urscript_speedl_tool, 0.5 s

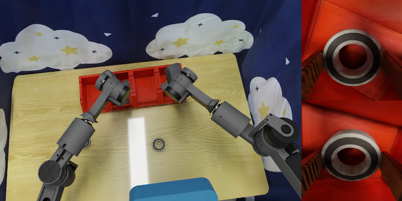R 89 1019 433, -12 95 28, -31 -30 90, 54. L -131 1022 406, 8 96 27, 52 19 -83, 54. Camera 1051, 0 94 34, 100 0 0

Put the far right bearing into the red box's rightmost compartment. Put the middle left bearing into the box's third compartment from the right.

speedl(in_tool([0.000, 0.000, 0.000, -0.01, 0.01, -0.01]), a=5) # right
rq_move(0) # right
speedl(in_tool([0.001, 0.002, 0.001, 0.02, 0.01, -0.01]), a=5) # left
rq_move(0) # left
